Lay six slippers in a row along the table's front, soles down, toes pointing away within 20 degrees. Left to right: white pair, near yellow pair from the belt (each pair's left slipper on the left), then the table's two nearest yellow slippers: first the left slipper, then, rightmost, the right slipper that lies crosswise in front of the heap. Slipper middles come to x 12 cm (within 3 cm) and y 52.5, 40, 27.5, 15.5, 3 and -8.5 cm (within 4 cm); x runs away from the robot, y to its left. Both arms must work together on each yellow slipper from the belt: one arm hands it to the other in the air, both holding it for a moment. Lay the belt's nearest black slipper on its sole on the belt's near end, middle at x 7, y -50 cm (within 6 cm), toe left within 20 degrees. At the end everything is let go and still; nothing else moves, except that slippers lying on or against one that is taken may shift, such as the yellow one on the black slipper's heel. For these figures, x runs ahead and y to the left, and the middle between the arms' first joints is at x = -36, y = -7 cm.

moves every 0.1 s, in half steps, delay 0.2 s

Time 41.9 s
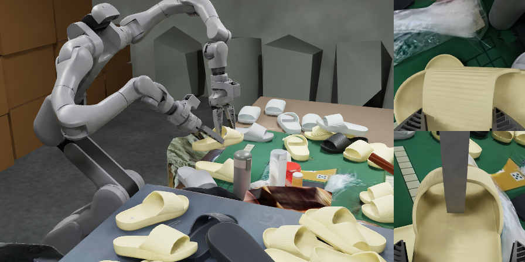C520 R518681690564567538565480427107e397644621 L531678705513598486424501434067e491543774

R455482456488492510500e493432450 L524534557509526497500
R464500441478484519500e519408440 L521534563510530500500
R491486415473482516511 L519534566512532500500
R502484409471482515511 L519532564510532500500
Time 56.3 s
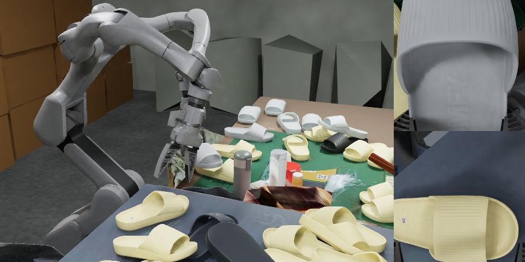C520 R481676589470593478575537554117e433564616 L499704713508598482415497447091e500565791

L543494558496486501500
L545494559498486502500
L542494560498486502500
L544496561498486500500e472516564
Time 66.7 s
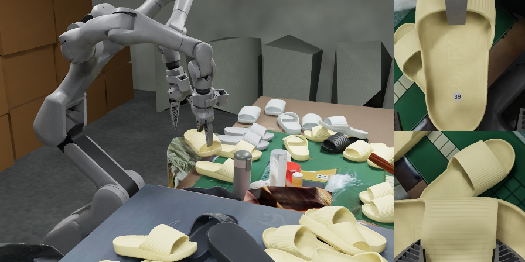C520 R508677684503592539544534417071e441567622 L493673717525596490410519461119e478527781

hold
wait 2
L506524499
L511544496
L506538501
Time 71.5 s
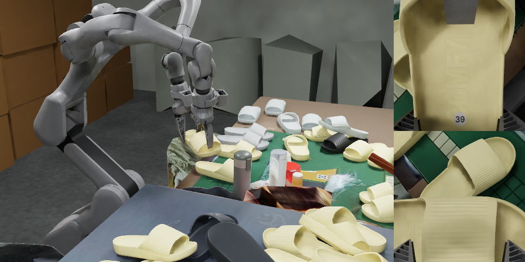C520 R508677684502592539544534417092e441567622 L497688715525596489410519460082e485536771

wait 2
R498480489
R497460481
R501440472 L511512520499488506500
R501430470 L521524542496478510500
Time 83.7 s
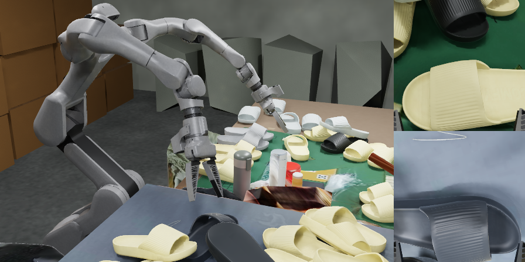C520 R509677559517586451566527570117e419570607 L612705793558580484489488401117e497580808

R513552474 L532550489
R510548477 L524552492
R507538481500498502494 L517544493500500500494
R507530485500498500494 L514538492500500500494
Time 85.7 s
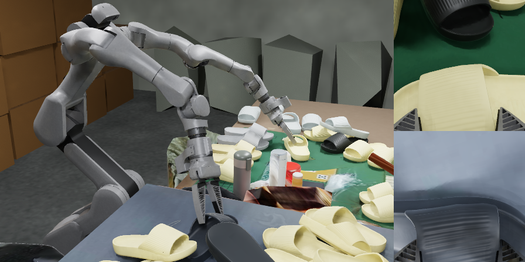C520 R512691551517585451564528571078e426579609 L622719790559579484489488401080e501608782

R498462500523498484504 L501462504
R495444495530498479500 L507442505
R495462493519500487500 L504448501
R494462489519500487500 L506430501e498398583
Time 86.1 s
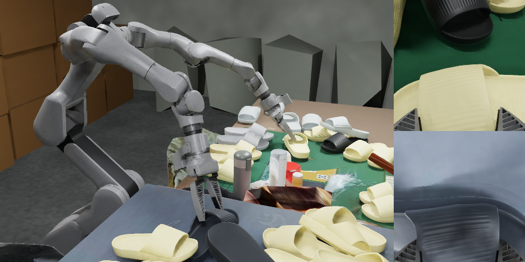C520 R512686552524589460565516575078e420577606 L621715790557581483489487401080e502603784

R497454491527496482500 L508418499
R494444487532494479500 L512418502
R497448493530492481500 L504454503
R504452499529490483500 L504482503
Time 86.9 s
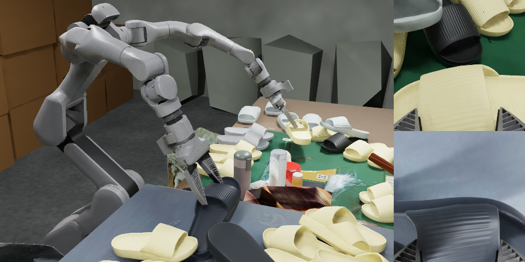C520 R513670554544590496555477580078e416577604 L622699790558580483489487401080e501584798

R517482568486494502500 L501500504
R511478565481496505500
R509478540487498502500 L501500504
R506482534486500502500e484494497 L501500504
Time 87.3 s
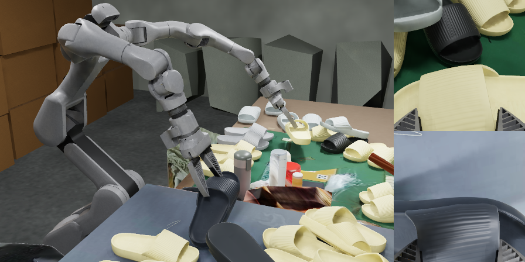C520 R514670567541591492552484584078e410573603 L622699790558580483489487401080e501584798

R501488531481500505500e488494498
R505486540485500505500
R508488526489500502500
R507490519489500502500
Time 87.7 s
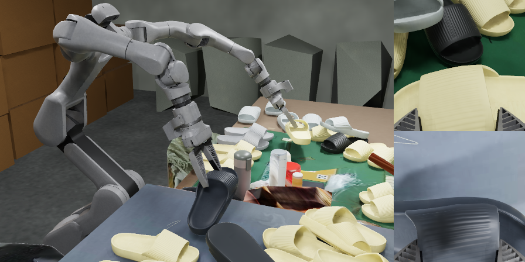C520 R514668575537591482551497586077e406570603 L622699790558580483489487401079e501584798

R503492517487500504500
R503494517489500504500
R504496513491500503500
R503496509492500501500
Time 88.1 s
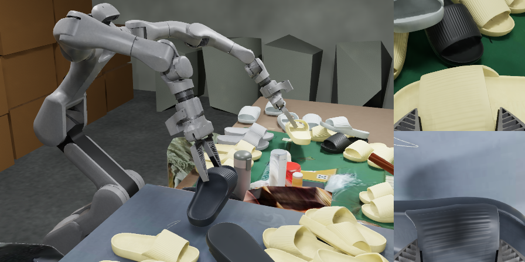C520 R514666579534591474551505586077e407568604 L622699790558580483489487401079e501584798

R503496509492500501500
R503496509493502503500
R503496505
R503498505494500501500
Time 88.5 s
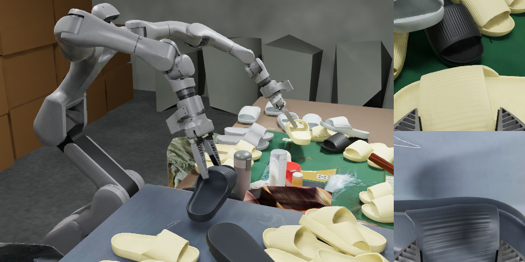C520 R514666581532590469551511586077e408567604 L622699790558580483489487401079e501584798

R501500508491500503500
R501500506
hold
hold
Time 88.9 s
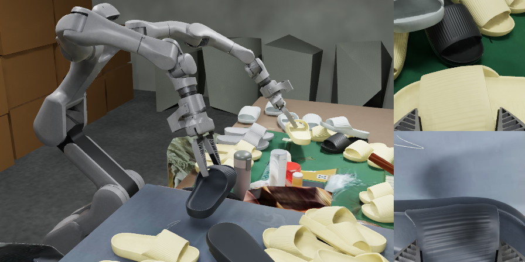C520 R514665582530589465550516585077e410565605 L622699790558580483489487401079e501584799

hold
R480504509 L483490483500508500500
R456508519498500502500 L468480464500516498500
R445508523497498504500 L464472451498518498500
R447508523497498504500 L460474448498520498500
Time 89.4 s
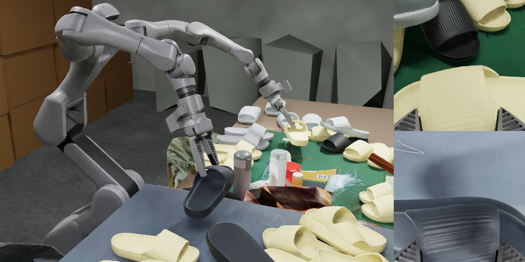C520 R510667584529589465550517585077e408565605 L619699788557580482485488402079e500582801

R445508523497500506500 L458480448498522498500
R445506525497500506500 L459480446498520498500
R442504528499500506500e467516494 L457482442496522497500e476488543
R442502528499502508500e468514494 L457484442498522498500e479494541
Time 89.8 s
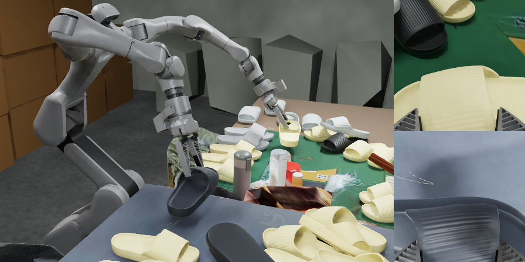C520 R500669588526589463549521585077e401566603 L611696780554580475473489404079e497576808

R440502530498502510500 L448496448498522500500
R440502530498502510500 L446500450500522500500
R442502528498502510500 L451492443498522500500
R444506529498502510500 L456488439498524500500
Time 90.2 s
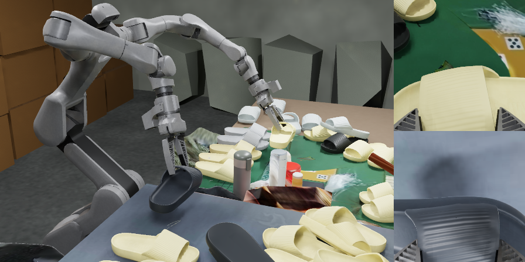C520 R487670593520590461547526584077e396568602 L602694769551579466457489410079e493574815

R466530518 L455488441498524498500
R488552508e510502500 L453490441498524498500
R495560503e516504499 L453492441498524500500
R500550500 L455492441498524500500
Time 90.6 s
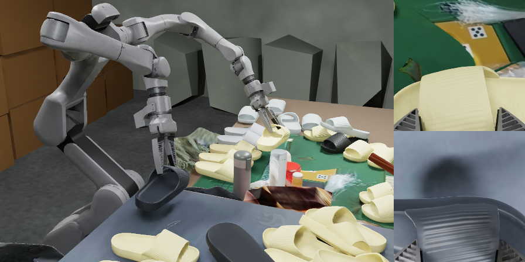C520 R477675598514591460547530583077e393569602 L591694757544580458441490420079e491572818

R498542502 L455492441500524500500
R498536502 L454492439500526500500
R500526500 L452494439500526500500e499506504
R500522500 L452496441498526500500e499508504
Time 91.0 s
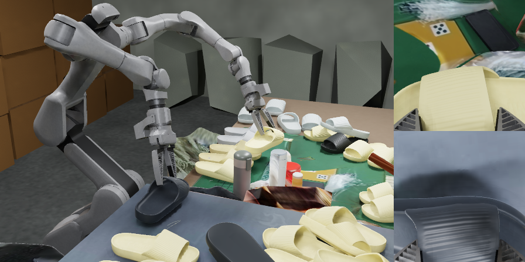C520 R476684598514591460547530583077e395570602 L581693746536580451429490431079e491571818

R502516500 L444508448500524502500
R502512500 L449506446500524502500
R504508499500500500526 L450496436498526500500
R504504499500500500526 L452498439500528500500
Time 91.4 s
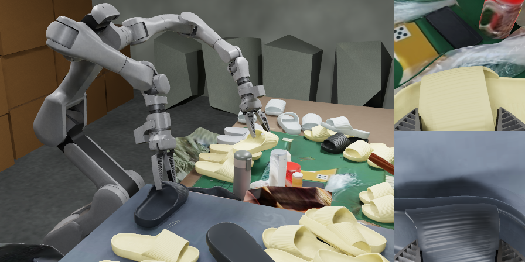C520 R476688598513591460547530583077e397572602 L572693735527580446417490444079e491571817

R502504500500500500517 L450500438500528500500
L454500439500526500500e511508482
L452500439500528502500e512510480
L445508446501528504500
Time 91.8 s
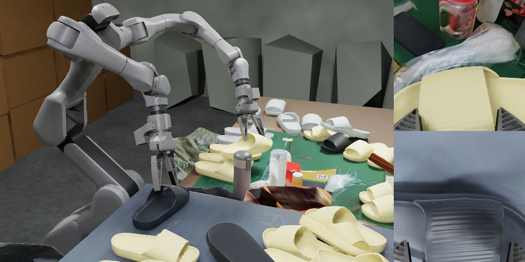C520 R476688598513591460547530583101e397572602 L563692724517580442408491461079e494570813

L448510448502526502500
L454500439498526500500
L454500437498528500500
L454500439500528500500
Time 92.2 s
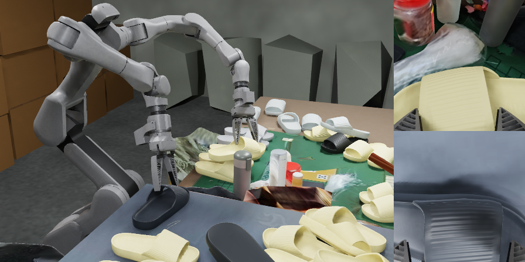C520 R476688598513591460547530583101e397572602 L553694713504581441403490479079e497572807

L454502437500530502500
L454502437498530502500
L454504437498528500500e514520458
L452506439500530500500e514524456
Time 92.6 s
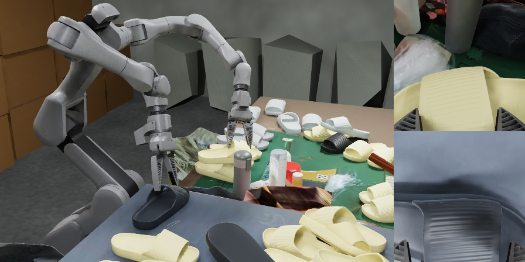C520 R476689598513591460547530583101e397572602 L545694703493581441401489496078e500572799

L449514444501528504500
L449516444499528504500
L452510439498530502500
L452512437500530502500
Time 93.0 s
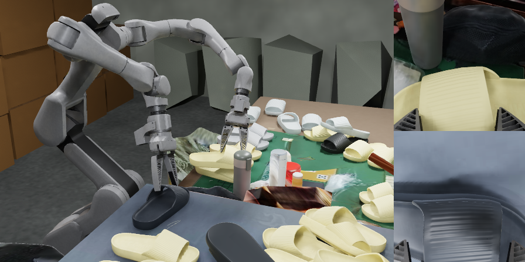C520 R476689598513591460547530583101e397572602 L536696692481581444402489516078e502576790

L454518439500530502500
L453524441498530502500
L468542460498518502500
L482554476500508502500
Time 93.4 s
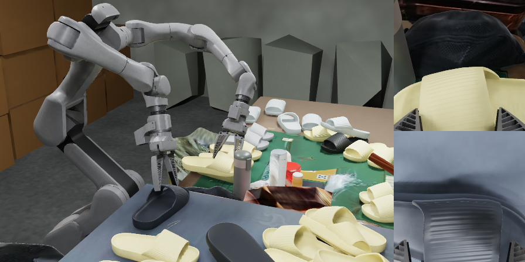C520 R476689598513591460547530583101e397572602 L528698681470581449408488536078e503581775

L487540492
L491532492e499534496
L495532495e498534498
L491538503
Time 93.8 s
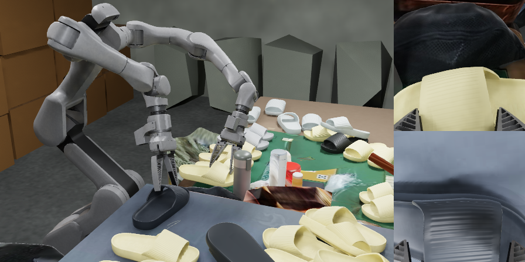C520 R476689598513591460547530583101e397572602 L524707676465580452411488544078e502589766

L494528501
L496520497
L494518497
L494514497
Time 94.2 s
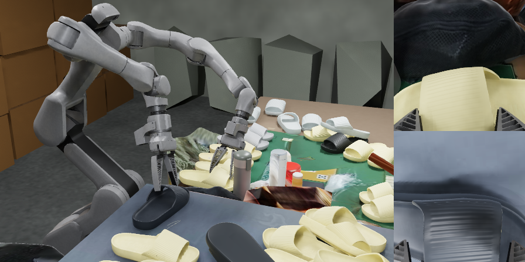C520 R476689598513591460547530583101e397572602 L524713676465580452411487543078e502594765

L496510497
L496508497
L496504497
L496504497
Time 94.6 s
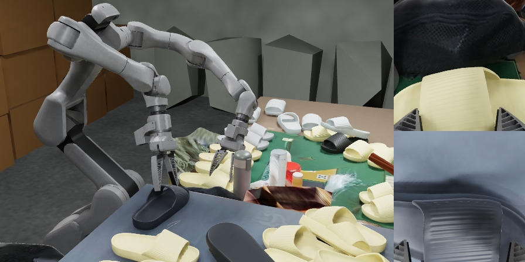C520 R476689598513591460547530583101e397572602 L524716676465580452411487543078e501597763

L496506497
L496506497498502500527
L496504497498502500527
L496502497498500500516
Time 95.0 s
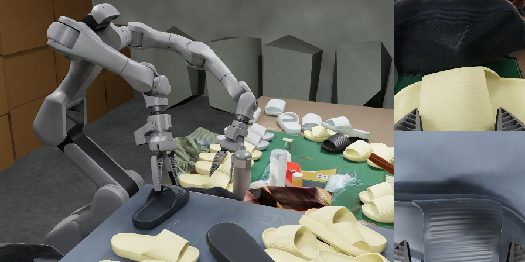C520 R476689598513591460547530583101e397572602 L524718676465580452411487544083e501598762

L496500497
hold
hold
hold
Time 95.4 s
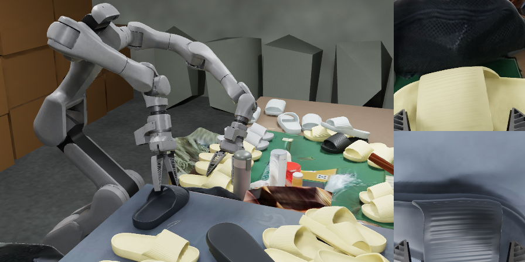C520 R476689598513591460547530583101e397572602 L523718676465580452411488544103e501598763

hold
R499474508 L508476510
R495450517 L517452519
R492428525 L523432530
R491416527 L524422535
R490410523 L511416530
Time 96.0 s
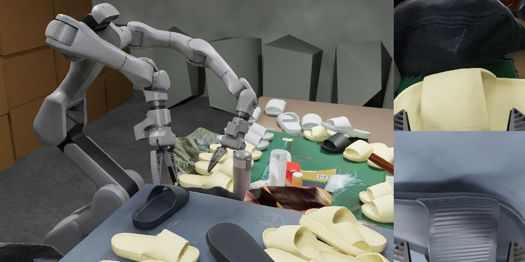C520 R475683600512591460547530583101e396570602 L525713678465580451411488545103e502594767

R489408518 L494412523
R486418512e472452511 L485420514
R484428507e473446516 L483430507
R496452501 L489462504
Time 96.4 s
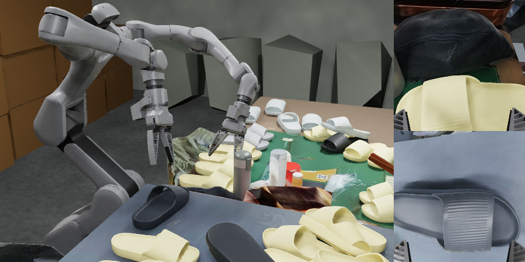C520 R472667605512591460547530583101e391565603 L525697683465580452411488545103e504583776

R500480500 L497486504e500498514
R496498501 Le501508508
R495500503 L495504503
R495500503 L495502503
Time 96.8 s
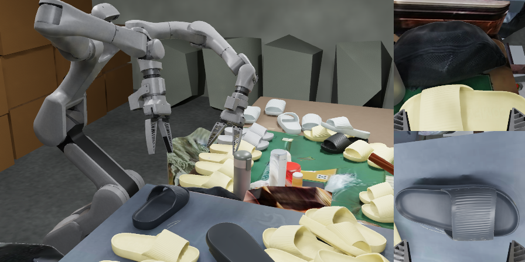C520 R472659605513590460547530583101e389559605 L524689684465580451411489544103e503577781

R495500503
R495502503
R495502503
R496500501
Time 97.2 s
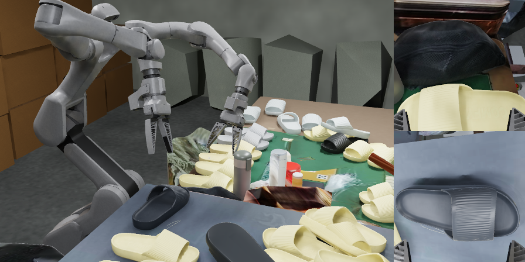C520 R472659605513590460547530583101e389559605 L524690684465580451411488544103e503578781

R496500501
R496500501
R496502501
R496502501
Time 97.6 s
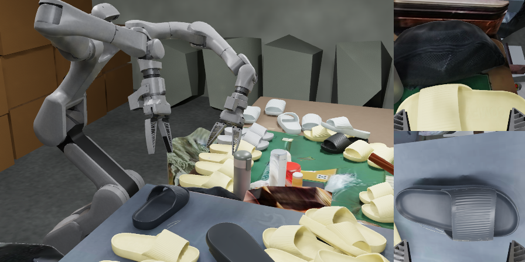C520 R472659605513590460547530583101e389559605 L524690684465580451411488544103e503578781

hold
hold
hold
hold
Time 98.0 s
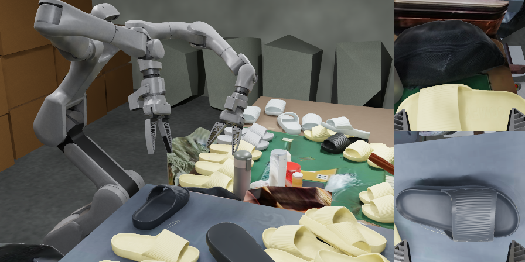C520 R471659605513591460547530583101e389559605 L523690684465580451411488544103e503578781

hold
hold
hold
hold
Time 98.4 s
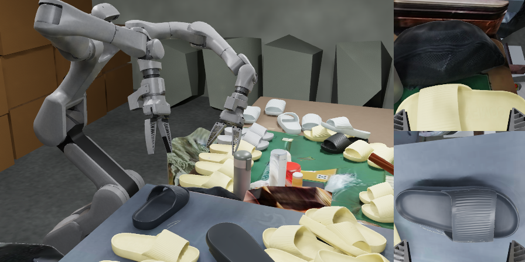C520 R471659605513591460547530583101e389559605 L523690684465580451411488544103e503578781

done
